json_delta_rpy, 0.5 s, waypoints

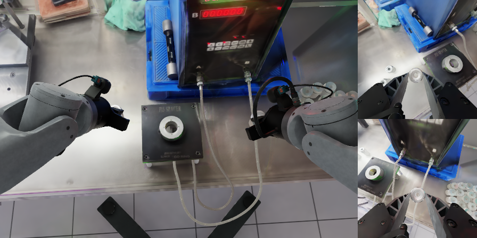R 430 -187 190, 45 18 -88, 37 -93 0, 29. L 465 149 167, 41 -22 -89, -46 -89 1, 30. Camera 173 7 879, 35 -1 -94, -4 -100 0

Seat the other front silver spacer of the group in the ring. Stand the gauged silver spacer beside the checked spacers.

{"right": {"position": {"x": 6.0, "y": 113.9, "z": -4.9}, "rotation": {"roll": -0.4, "pitch": 0.4, "yaw": 5.8}, "grip": 0.20}, "left": {"position": {"x": 19.7, "y": 70.3, "z": -41.9}, "rotation": {"roll": -0.4, "pitch": -1.0, "yaw": 3.6}, "grip": 0.20}}
